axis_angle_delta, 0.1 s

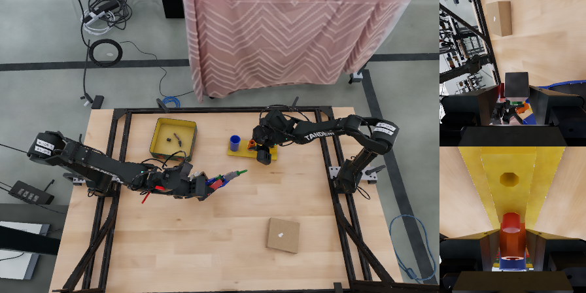R 171 -112 48, 11 67 -73, -99 14 -1, 29. L -52 64 157, 3 -85 -53, 18 52 -83, 40. Camera -299 27 1019, 43 -1 -90, -2 -100 0

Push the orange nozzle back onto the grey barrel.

right position: 0.0 0.0 2.0; rotation: -0.60 0.77 -0.21 0.1; gripper: 0.0
left rotation: -0.98 -0.04 0.21 0.1; gripper: 0.0
